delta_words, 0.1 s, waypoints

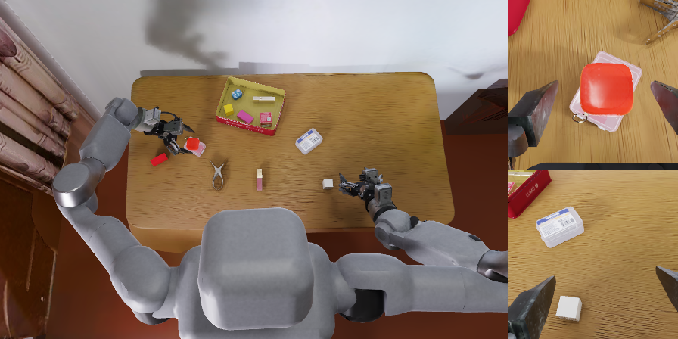R 325 1251 394, -17 65 74, 97 0 22, 87. L -234 1357 541, 65 76 -3, -5 0 -100, 81. Camera 1405, 0 95 31, 100 0 0

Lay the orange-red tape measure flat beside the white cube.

R left 1 tipaway 0 open 1 L down 4 near 1 cw 1 close 51
